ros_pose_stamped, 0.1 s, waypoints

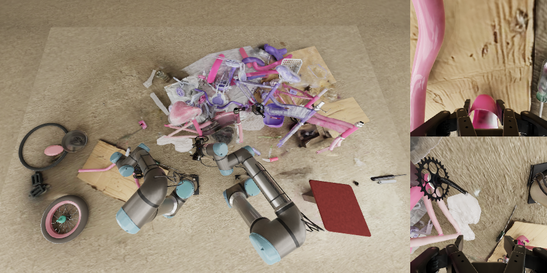R 255 177 235, 12 56 -82, -98 21 0, 72. L 104 546 38, -36 -41 -84, 76 -66 -1, 47. Camera 94 113 1248, 25 -3 -97, -3 -100 2
right_pose: {position: {x: 0.2550, y: 0.1769, z: 0.2347}, orientation: {x: -0.601, y: 0.741, z: 0.189, w: 0.233}}
right_gripper: {position: 0.0717}
left_pose: {position: {x: 0.1039, y: 0.5463, z: 0.0379}, orientation: {x: 0.872, y: 0.399, z: -0.259, w: 0.115}}
left_gripper: {position: 0.0471}

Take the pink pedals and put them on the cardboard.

right_pose: {position: {x: 0.2552, y: 0.1770, z: 0.2347}, orientation: {x: -0.602, y: 0.741, z: 0.186, w: 0.233}}
right_gripper: {position: 0.0318}
left_pose: {position: {x: 0.1039, y: 0.5453, z: 0.0344}, orientation: {x: 0.871, y: 0.403, z: -0.257, w: 0.116}}
left_gripper: {position: 0.0695}
